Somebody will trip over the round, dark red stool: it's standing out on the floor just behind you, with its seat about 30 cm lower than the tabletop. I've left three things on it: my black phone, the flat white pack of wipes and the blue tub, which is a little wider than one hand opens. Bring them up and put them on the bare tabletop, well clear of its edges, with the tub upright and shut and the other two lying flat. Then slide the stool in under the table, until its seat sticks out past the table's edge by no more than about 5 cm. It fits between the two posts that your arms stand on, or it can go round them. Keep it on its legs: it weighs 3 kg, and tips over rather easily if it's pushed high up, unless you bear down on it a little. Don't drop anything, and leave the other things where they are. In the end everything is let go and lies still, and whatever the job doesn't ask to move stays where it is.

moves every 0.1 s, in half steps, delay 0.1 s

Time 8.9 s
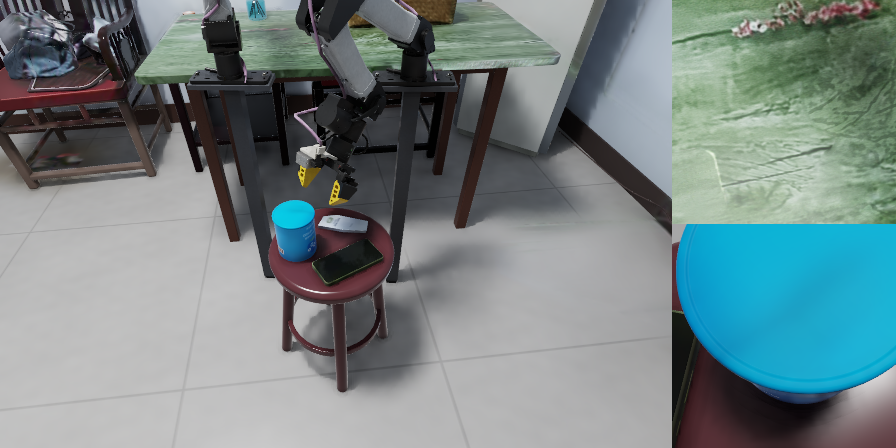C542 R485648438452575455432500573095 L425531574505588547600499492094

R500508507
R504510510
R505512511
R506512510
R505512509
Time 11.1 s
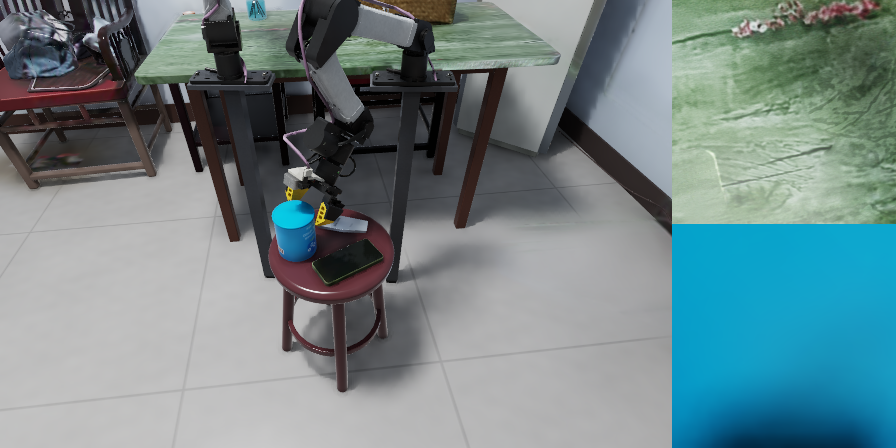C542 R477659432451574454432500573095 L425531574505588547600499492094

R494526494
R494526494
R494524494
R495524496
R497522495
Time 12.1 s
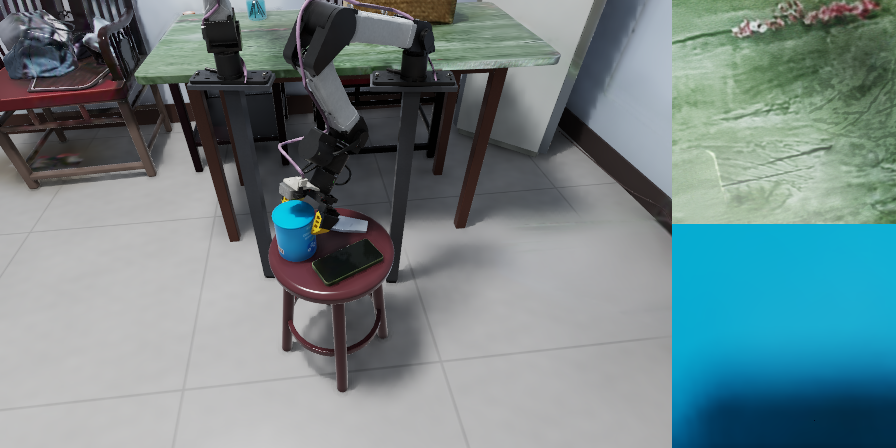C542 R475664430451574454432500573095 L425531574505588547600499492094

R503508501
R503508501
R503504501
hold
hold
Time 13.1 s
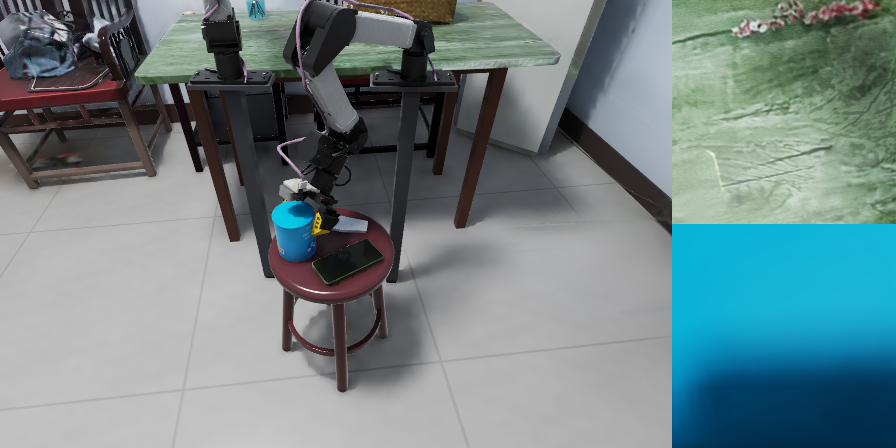C542 R475665430452576455432500573092 L425531574505588547600499492094

R497498499500502500485
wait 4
R497478499
R497456499
R500418507500504500490
R494380509497506502490
R484356524494514509490
R477350540491522512490
R482362570495530510490
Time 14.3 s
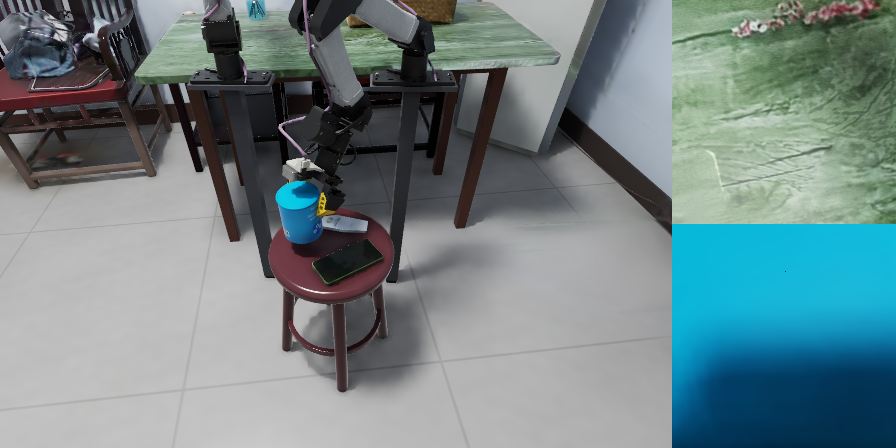C542 R479650435454578458434501575092 L425531574505588547600499492094

R490378591497536507490
R494384597499536505490
R495386599499536505490
R498386600499536505490
R502388602499536503490
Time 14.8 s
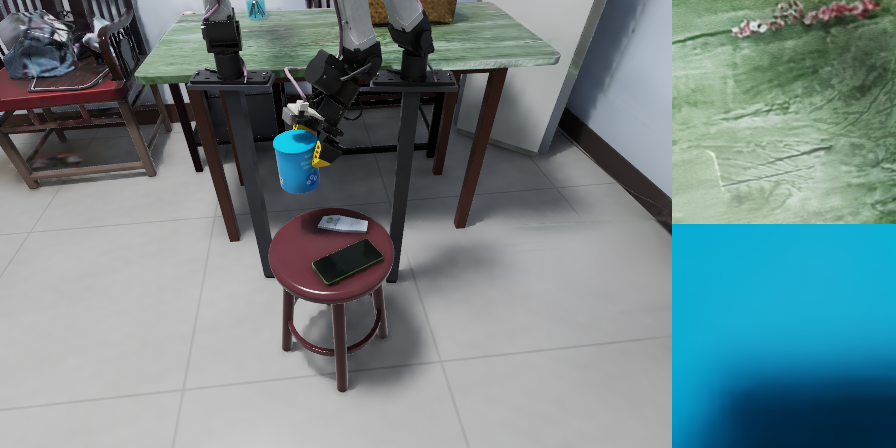C542 R479626453443576468451501587092 L425531574505588547600499492094

R508396605500536500490
R517406609504534495490
R527416613506534491490
R537426614508532486490
R538432613507530484490
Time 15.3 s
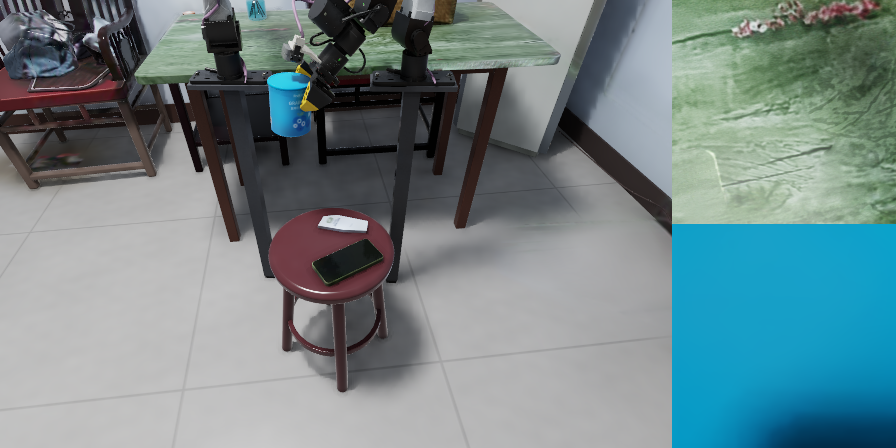C542 R477600476431570484479502598092 L425531574505588547600499492094

R532426607507528484490
R525422595504524488490
R520422586504520491490
R517430578500516493490
R513434572500514496490
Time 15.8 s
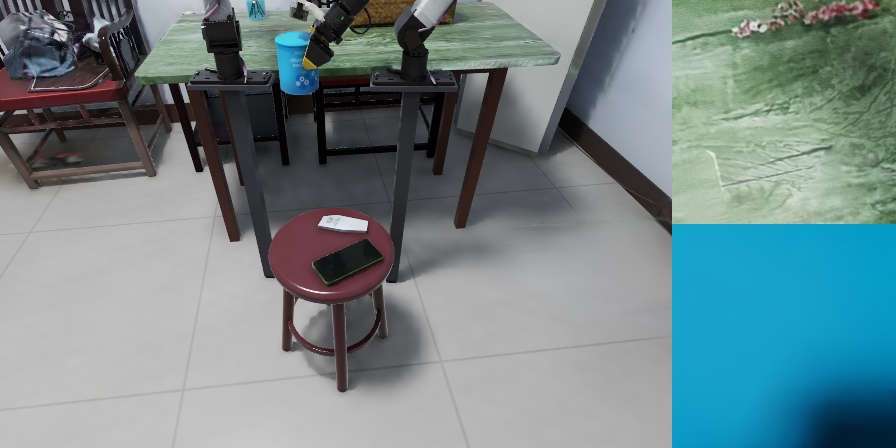C542 R481588496433575501502500600091 L425531574505588547600499492094

R508434563500510500490
R500430558502508503490
R494428560502508508490
R492430564502510508490
R490434567502510508490
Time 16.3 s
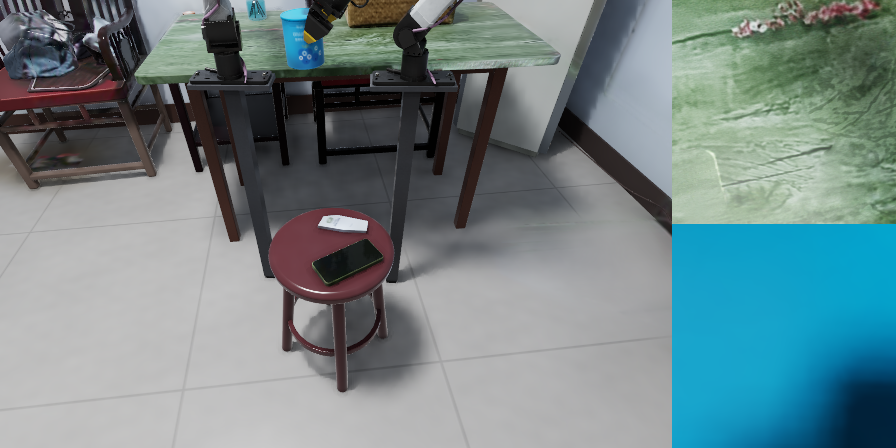C542 R483579512438578511518501598091 L425531574505588547600499492094

R488436568502510508490
R484438570504510510490
R483438571506512510490
R479442574506512510490
R477444577506512510490
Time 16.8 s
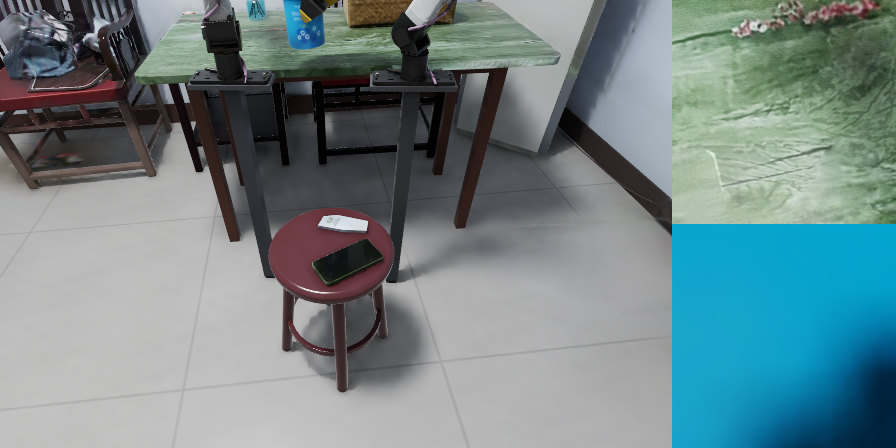C542 R483573527441579519533501594091 L425531574505588547600499492094

R475446581506512510490
R473450582507514512490
R471452583508514514490
R469454587510514513490
R465456592511516514490
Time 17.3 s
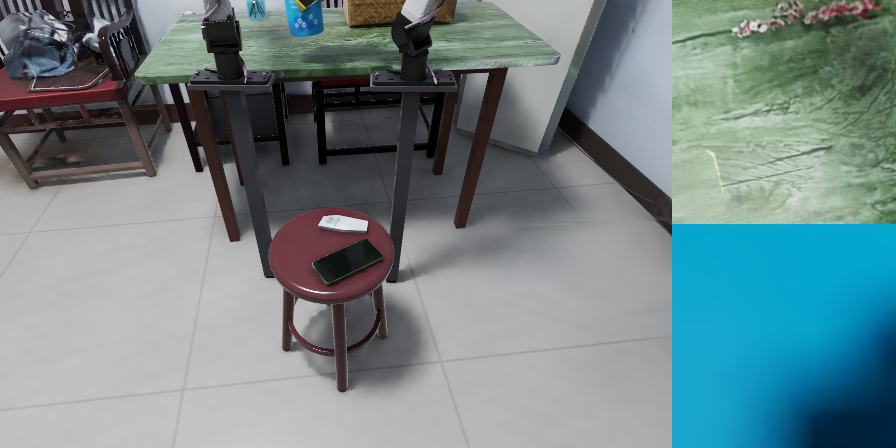C542 R481571543446581525546502589091 L425531574505588547600499492094

R461456597514516515490
R462462598514518515490
R461466601516520514490
R462468603516520514490
R463468605516522514490
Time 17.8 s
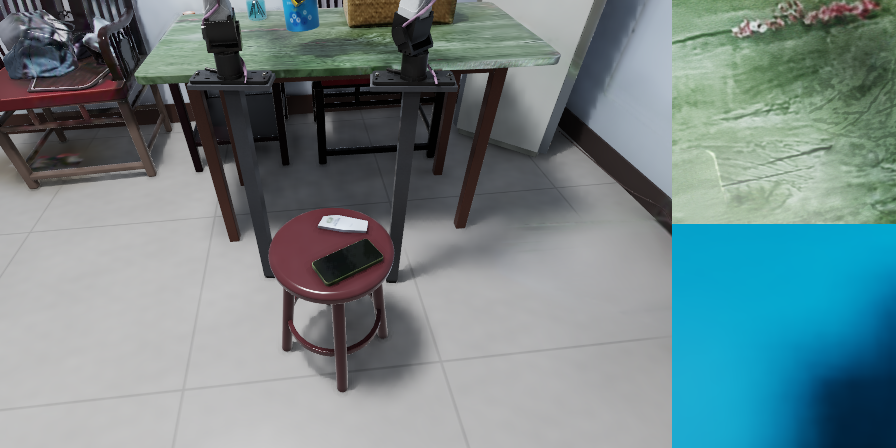C542 R476573560451581532556502583091 L425531574505588547600499492094

R462468607516522514490
R462466607516522514490
R462468607516522514490
R464468606516522511490
R467470607516524511490
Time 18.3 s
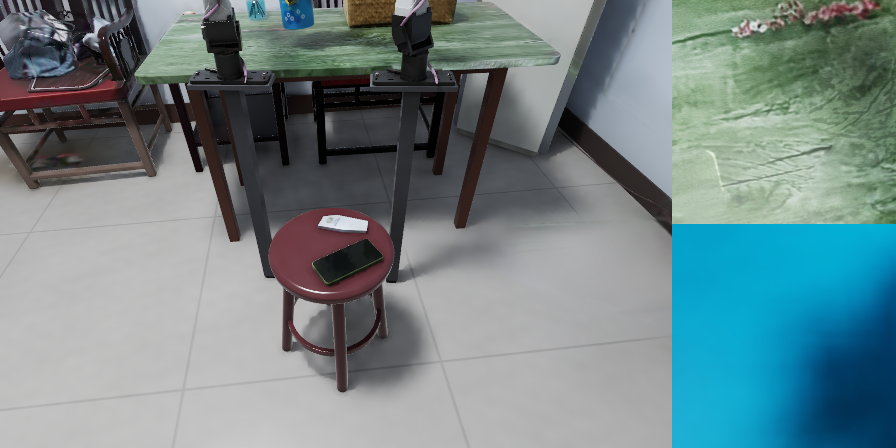C542 R471576577455581538567502575091 L425531574505588547600499492094

R467470607516524511490
R469480603516524511490
R470488600513522511490
R476502583513518511490
R481508565513514511490
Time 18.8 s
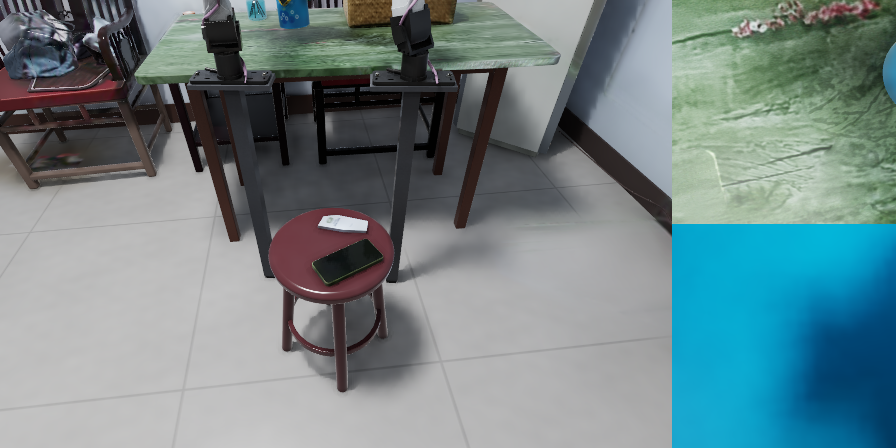C542 R466582592460580544575501566091 L425531574505588547600499492094

R486504551515512509490
R487488541515508509490
R488486533515506509490
R491490527512504509490
R491496524512504509490
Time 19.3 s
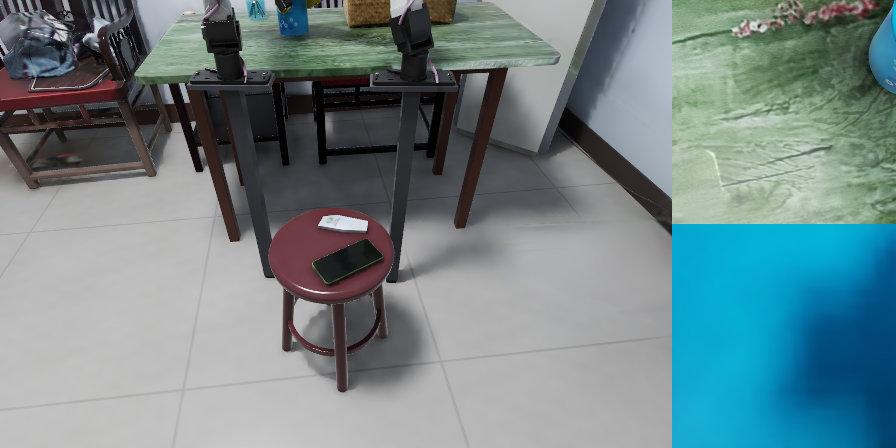C542 R465587596461579547578501563091 L425531574505588547600499492094

R495502519511502507490
R496504516509502506490
R496502516509502506490
R496504516508502505490
R499508514507502503490
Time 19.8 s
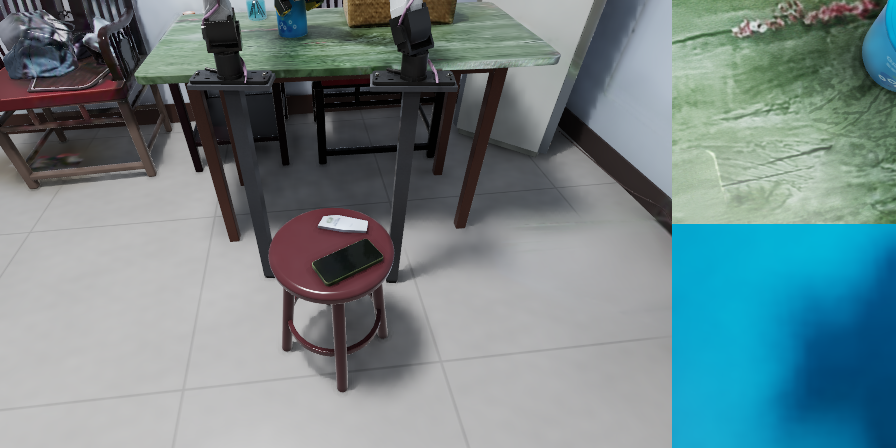C542 R464589597460578549578501563091 L425531574505588547600499492094

R502506511505502501490
R502506508
R504504507
R506504506
R506504506
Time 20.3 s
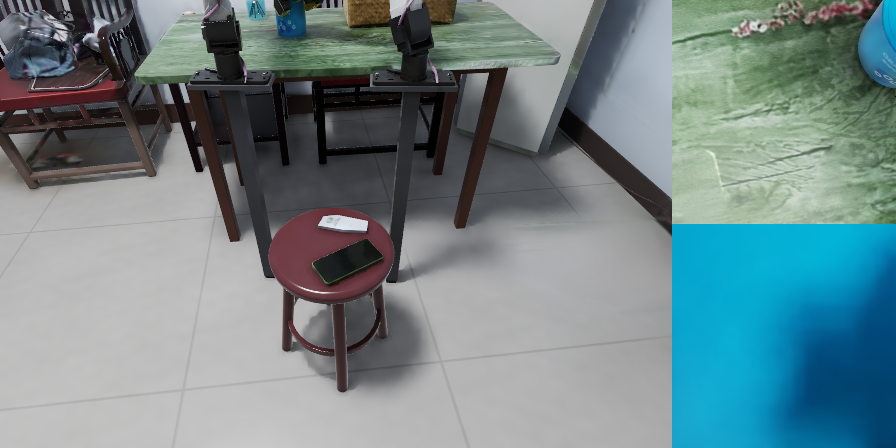C542 R464589598459576550578501563091 L425531574505588547600499492094

R506504506
R505504504
R505504504
R505504504
R504504502
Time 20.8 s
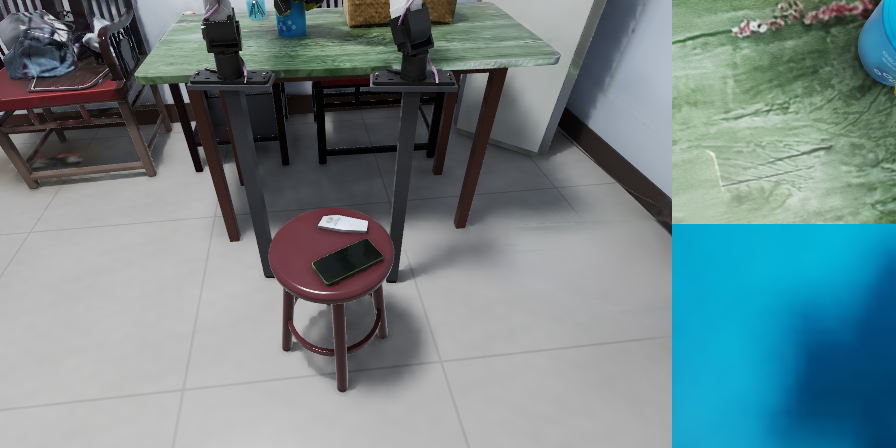C542 R464589598459576551578500562091 L425531574505588547600499492094

R503504501
R503504501
R503502501
R503504501
R502502499
hold
R502502499
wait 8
R502502499500500500514
hold
hold
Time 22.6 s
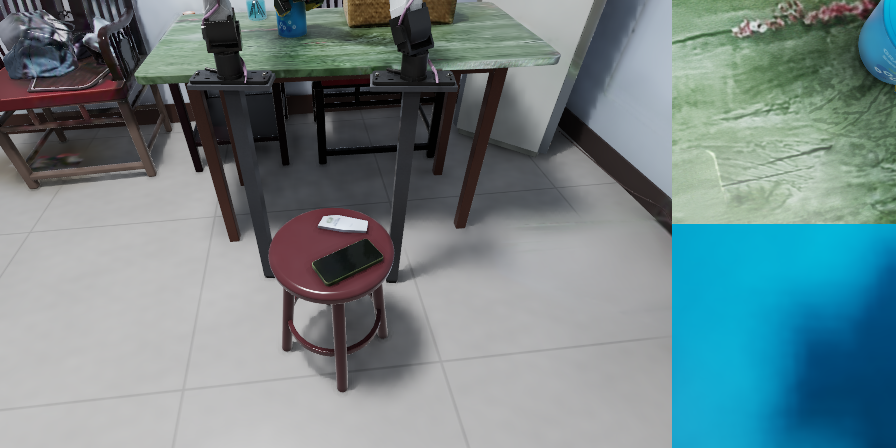C542 R464590599459576552579500562093 L425531574505588547600499492094

hold
R496496498
R496496498
R501484490
R506472482
R517448466499496503500
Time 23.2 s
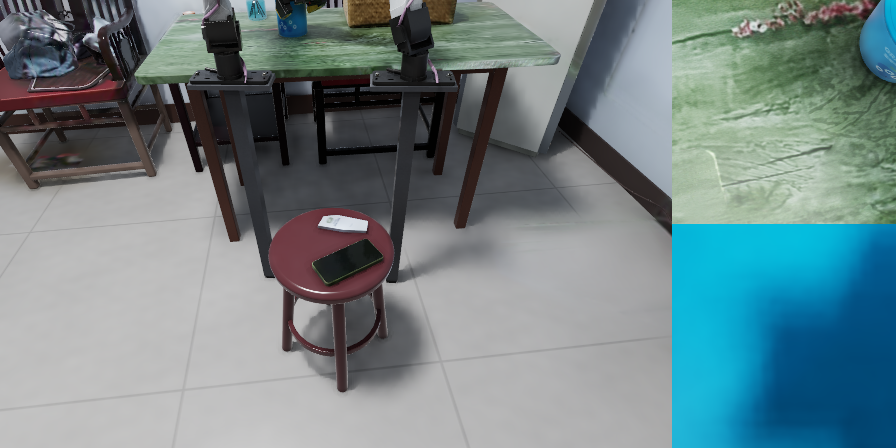C542 R466592598461577551579500561093 L425531574505588547600499492094

R527416453502494503500
R527402437503490505500
R525406426504486507500
R520432422502484503500
R516470411496478500500
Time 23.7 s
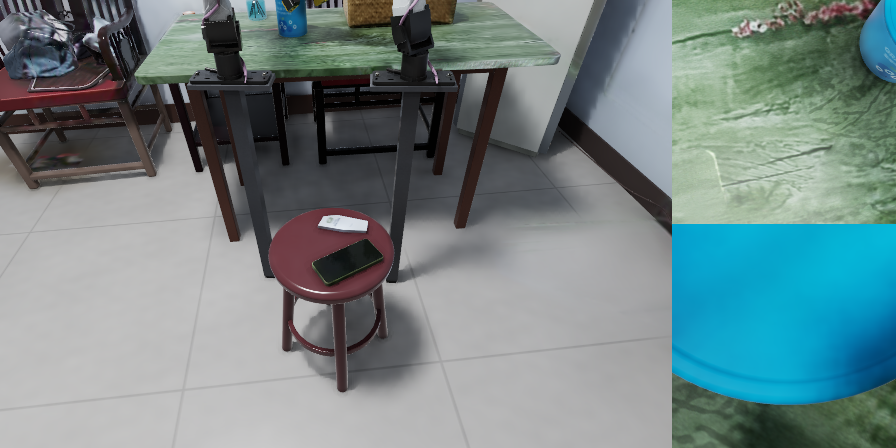C542 R473583589462578549578499563093 L425531574505588547600499492094

R511492407493476497500
R503498405492472498500
R497496403495472499500
R496492406497472502500
R498492408498472504500
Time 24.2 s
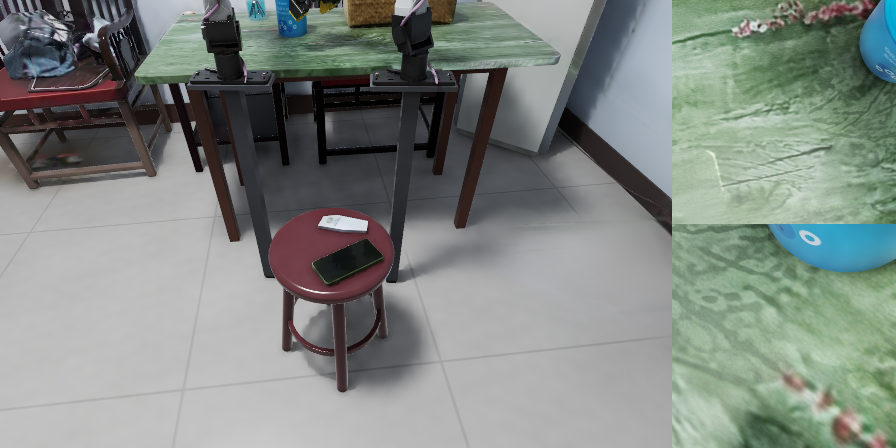C542 R478587570461584539570498572093 L425531574505588547600499492094

R499494407497472502500
R498494408497472502500
R498496408497472502500
R499498407496472500500
R502500407496474500500
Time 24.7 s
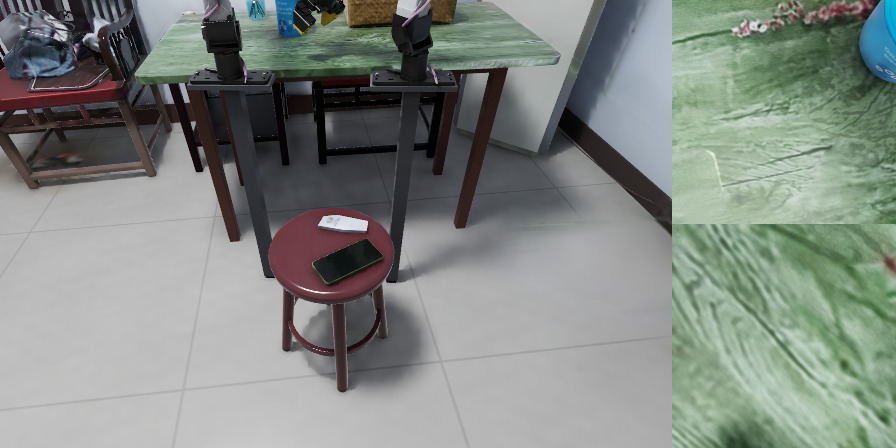C542 R481591553460586530559499581093 L425531574505588547600499492094

R503502409496474500500
R505504408496474500500
R506506407495474499500
R505504408495476499500
R506506410496476498500
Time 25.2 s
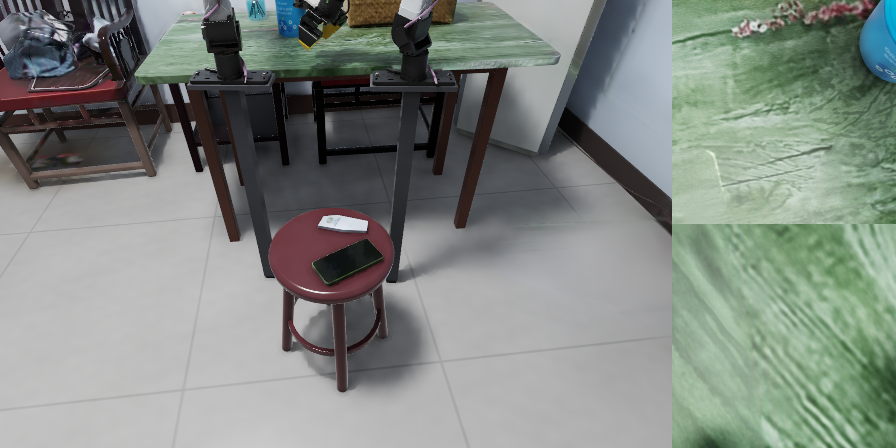C542 R484595536460589521546499589093 L425531574505588547600499492094

R507508409496478498500
R511510414495480496500
R513510414495482496500
R514512416497484495500
R514512416497486495500
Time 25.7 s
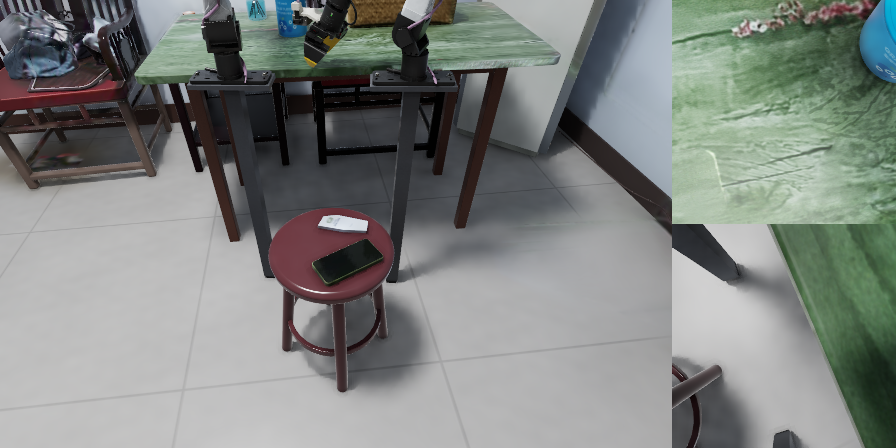C542 R486600518462592512530499595093 L425531574505588547600499492094

R514512416497486495500
R515514418497488495500
R516514420495488496500
R516514420497488495500
R516514420497490495500
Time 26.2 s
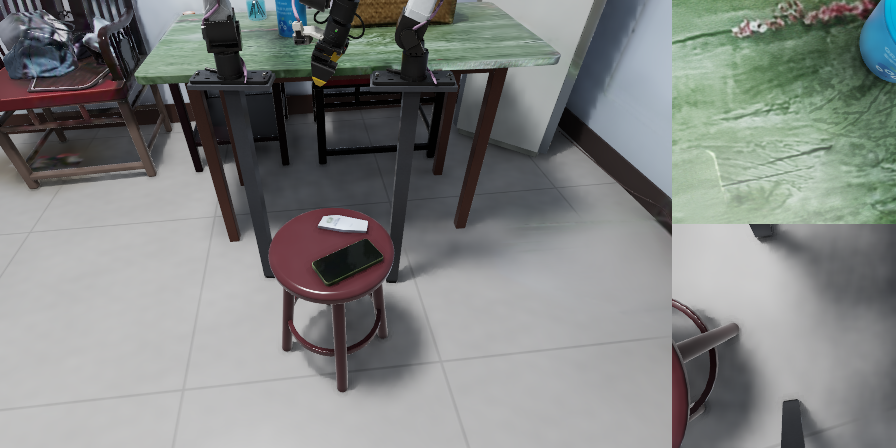C542 R489604503467594506517499599093 L425531574505588547600499492094

R513514422497490495500
R516520422496492493500
R516524422498492492500
R513522422497492495500
R509520419498490497500
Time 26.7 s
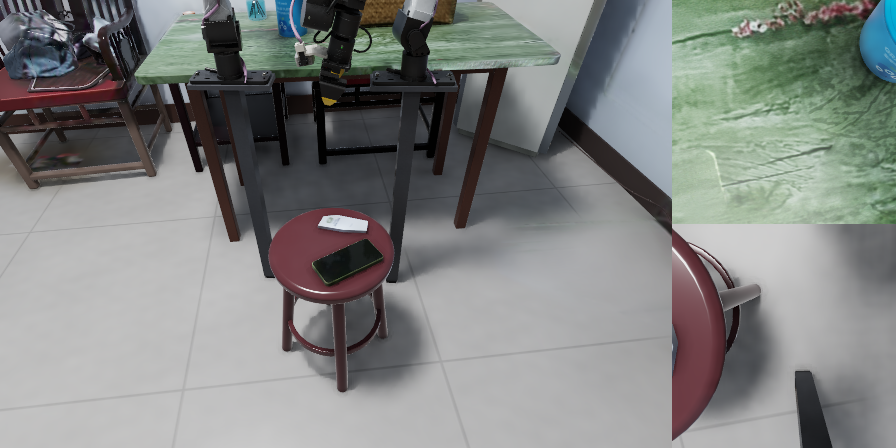C542 R494609487474596502503499600093 L425531574505588547600499492094

R507520419496492498500
R505518420496492498500
R498516417495492499500
R491512409494490501500
R487510405494490501500
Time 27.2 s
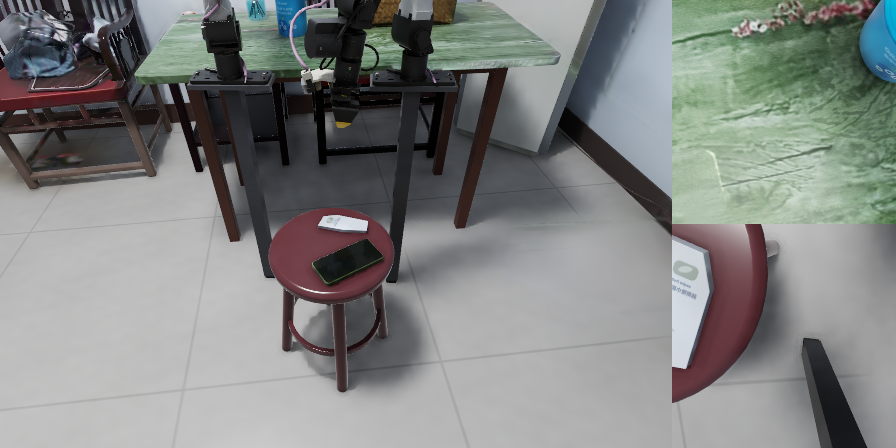C542 R499617472482598501490497599093 L425531574505588547600499492094

R488512404494488501500
R493514404495488499500
R496516406495488499500
R499520402493488497500
R502522403494488494500
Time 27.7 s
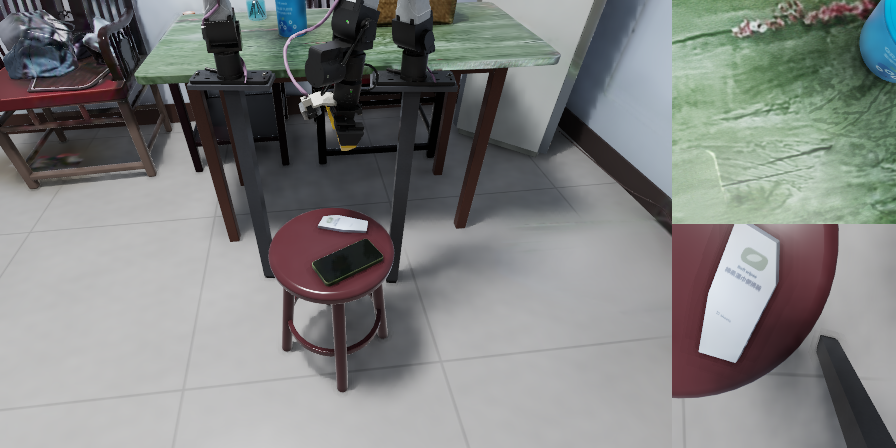C542 R500623455486599500477497597093 L425531574505588547600499492094

R504524404494486494500
R507526404495486491500
R512530404495484491500
R514530407496484490500
R516532408495484489500
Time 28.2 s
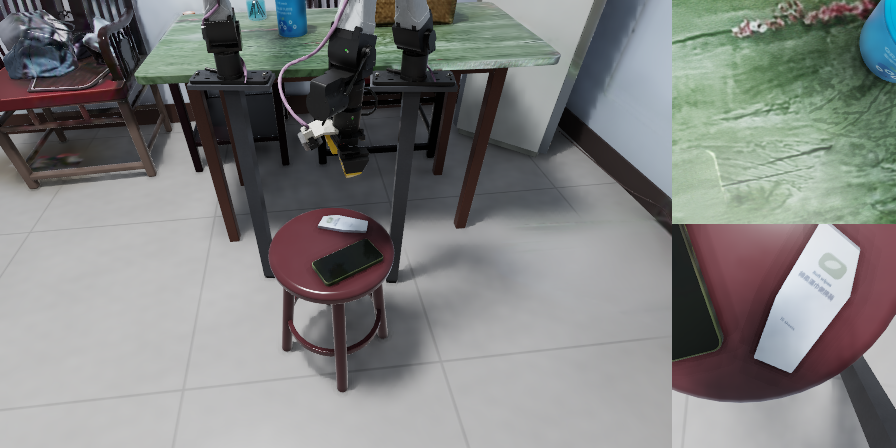C542 R501630441490600500466497594093 L425531574505588547600499492094

R517534410497484488500
R520534413499484487500
R524540420502482487500
R527544429503482486500
R526544439504484488500
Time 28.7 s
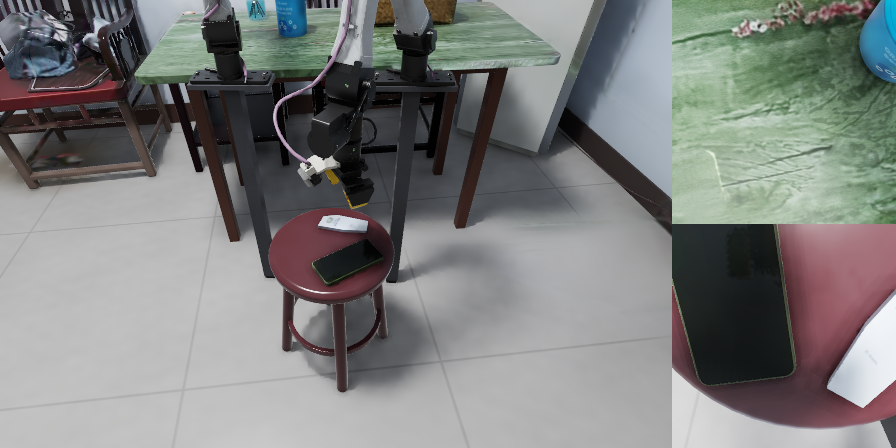C542 R502639424495600498456499590093 L425531574505588547600499492094

R522530459504488488500
R519528474504490491500
R517528485502494492500
R516532488503494493500
R516530488501494495500
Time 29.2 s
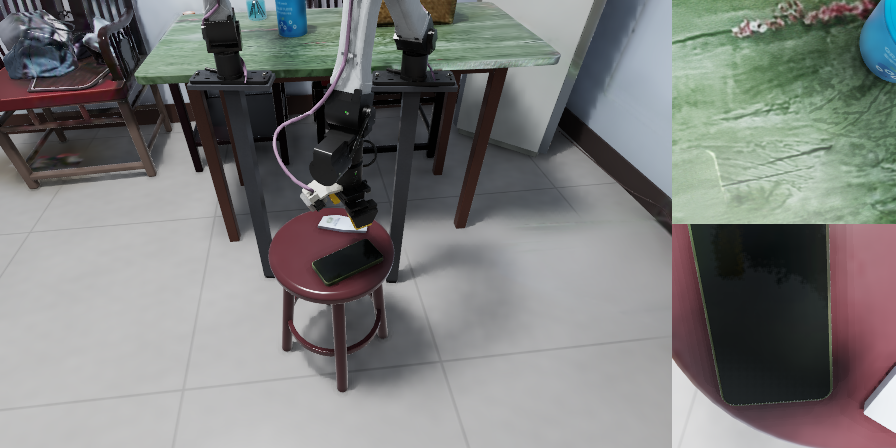C542 R504648419498600502452498588093 L425531574505588547600499492094

R512522481498494497500
R509516476495494496500
R506514475493494497500
R506514475495494496500
R508514479496496498500
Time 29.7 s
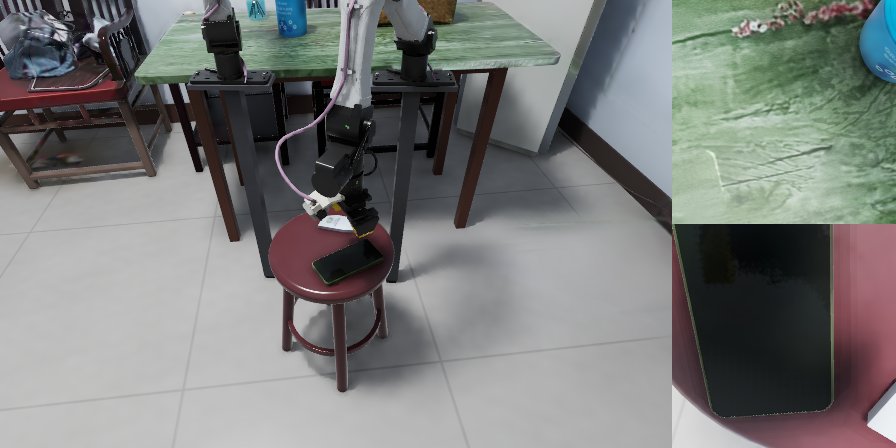C542 R504652419499600502451497587093 L425531574505588547600499492094

R508512479496496498500
R509506480496496498500
R510502482496496498500
R507498481496496498500
R507498481498496497500
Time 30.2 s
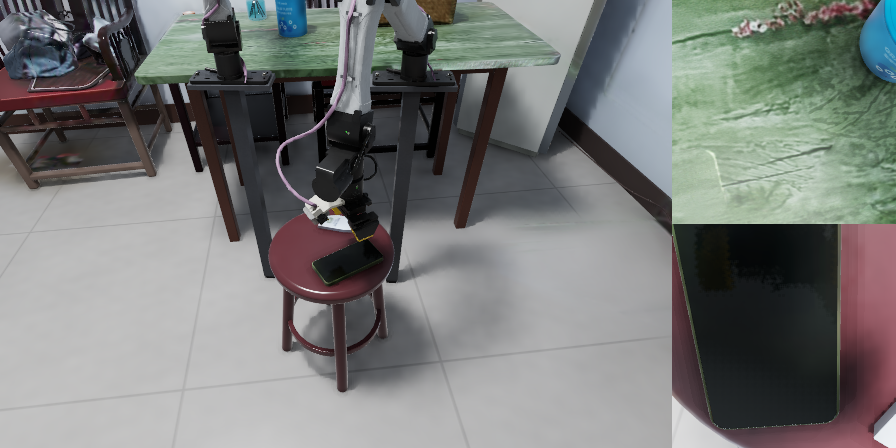C542 R504655418499600502450498587093 L425531574505588547600499492094

R508498483497496495500
R509498485497496495500
R511498491
R511500498
R507500500
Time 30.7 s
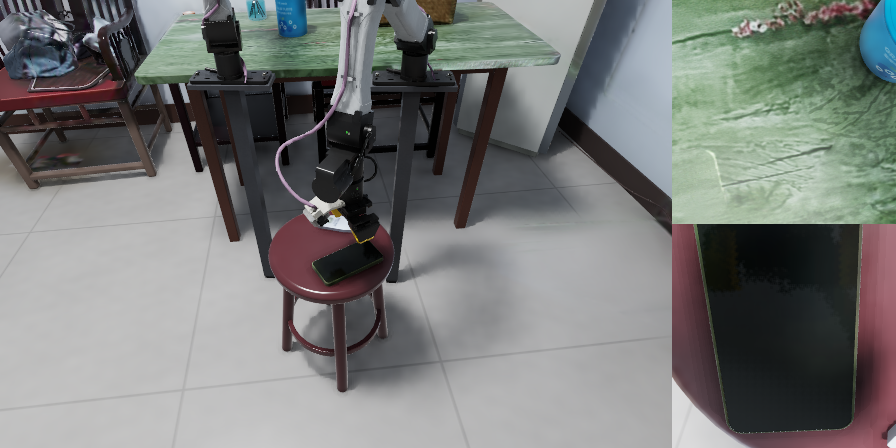C542 R505654416499600500449500586093 L425531574505588547600499492094

R502500503
R500500504
hold
hold
hold
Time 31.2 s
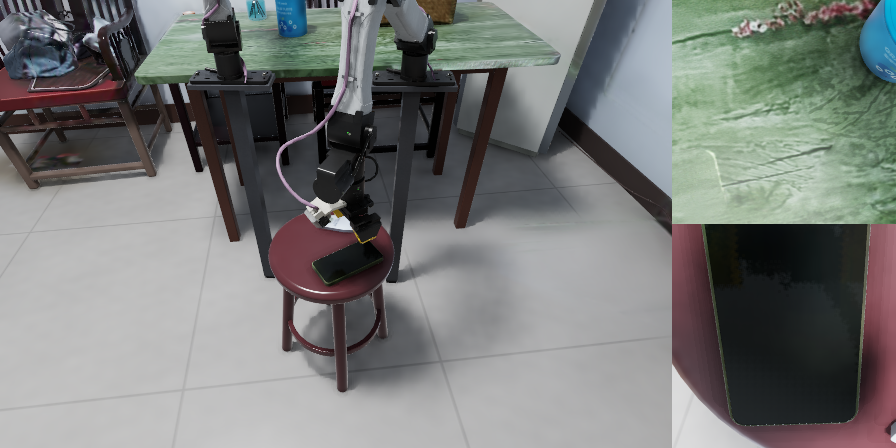C542 R506654416501600500449500586093 L425531574505588547600499492094

R497514499
R496528498
R495550496
R493564493
R490570487497498502500
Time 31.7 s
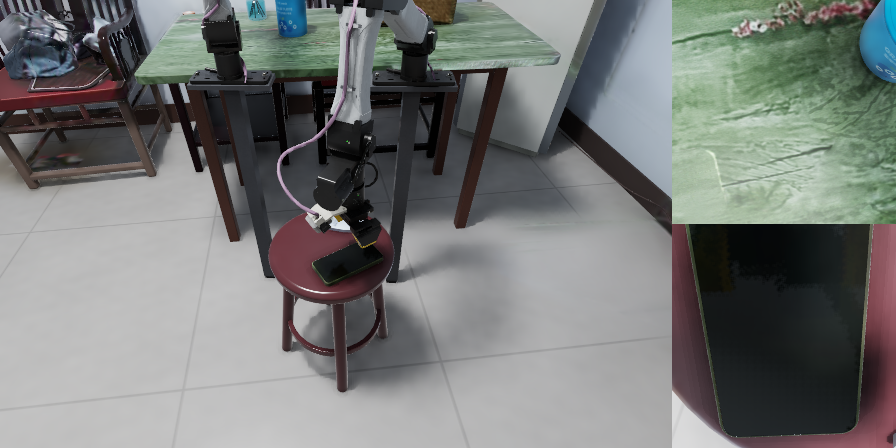C542 R506661417502600503449499586093 L425531574505588547600499492094

R488570484495498503500
R489562481493498504500
R489552481493500504500
R491542485493500504500
R489526486493500504500
